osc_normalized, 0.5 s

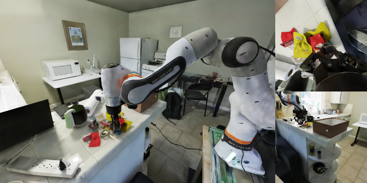R 592 340 42, 6 -4 -100, -77 63 -7, 50. Camera 262 676 471, 45 -79 -42, -86 -51 2

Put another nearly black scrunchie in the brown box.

[-0.005, 0.005, 0.237, 0.005, 0.003, -0.002, 0.78]
